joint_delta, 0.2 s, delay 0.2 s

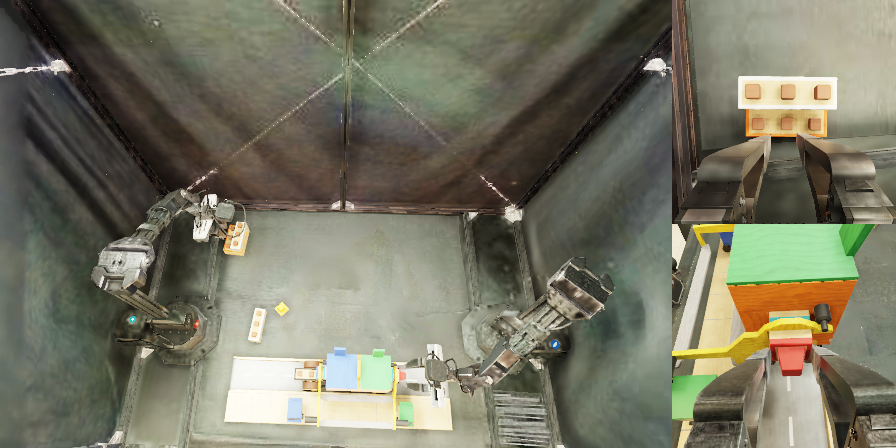R joints 47 -18 66 -101 41 132, -122 -167 114, 1 87 -49, 100 -1 0, 30. L joints 89 1 33 -26 60 107, 306 388 74, -4 -38 -93, -100 8 1, 23. Camera -224 7 1240, 44 1 -90, 3 -100 0

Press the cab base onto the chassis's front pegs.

R499503507506495496470 L475513517484465513499
